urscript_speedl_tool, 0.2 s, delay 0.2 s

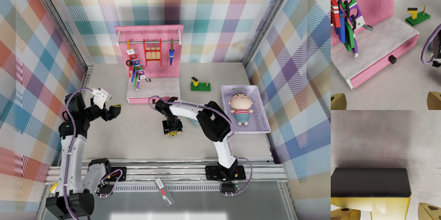R 36 935 381, 3 98 -20, 99 0 17, 45. L -236 672 426, 56 42 71, 79 -1 -61, 64. Camera 954, 0 87 50, 100 1 0

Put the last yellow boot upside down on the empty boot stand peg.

speedl(in_tool([-0.003, 0.002, 0.005, -0.01, -0.02, 0.00]), a=5) # right
rq_move(130) # right
speedl(in_tool([0.000, 0.000, 0.000, 0.00, 0.00, 0.00]), a=5) # left
rq_move(78) # left
